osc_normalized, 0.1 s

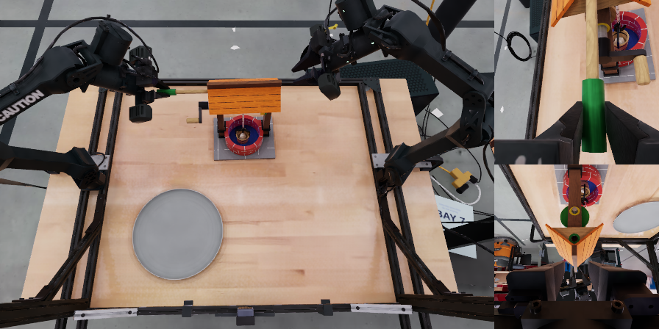R 168 -135 314, -2 77 -64, -100 -3 0, 32. L 161 199 258, 24 -62 -74, -96 -2 -29, 16. Camera -304 6 933, 36 -2 -93, -2 -100 2

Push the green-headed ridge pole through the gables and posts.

[0.000, 0.000, 0.000, 0.000, 0.000, 0.000, 0.20, 0.006, -0.023, -0.003, 0.000, 0.000, 0.000, 1.00]
